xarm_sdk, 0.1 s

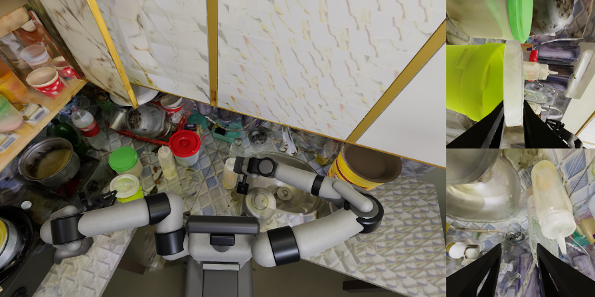R 322 -105 274, 41 -9 -91, 22 98 0, 43. L 231 477 170, 84 -49 -24, 21 -12 97, 20. Camera -149 10 1167, 54 -1 -84, 1 -100 2
right.set_servo_cartesian([322.0, -104.8, 274.0, 179.9, 24.9, 167.3])
right.set_gripper_position(407)
left.set_servo_cartesian([231.4, 477.2, 170.4, 104.1, 0.2, 59.9])
left.set_gripper_position(188)

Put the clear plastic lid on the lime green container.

right.set_servo_cartesian([322.1, -104.9, 273.9, 179.9, 24.9, 167.2])
right.set_gripper_position(415)
left.set_servo_cartesian([230.4, 477.9, 168.3, 104.7, 0.5, 59.9])
left.set_gripper_position(318)
